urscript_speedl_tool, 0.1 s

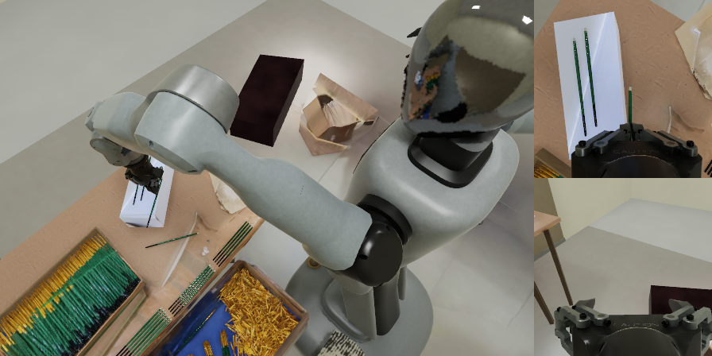R 461 751 957, -79 57 20, 24 -1 97, 101. L -303 829 452, 1 100 1, 99 -1 -11, 3. Camera 1163, 0 86 52, 100 0 0

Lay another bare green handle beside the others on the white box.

speedl(in_tool([0.000, 0.000, 0.000, 0.00, 0.00, 0.00]), a=5) # right
rq_move(0) # right
speedl(in_tool([0.101, -0.052, 0.012, -0.05, -0.02, -0.25]), a=5) # left
rq_move(255) # left
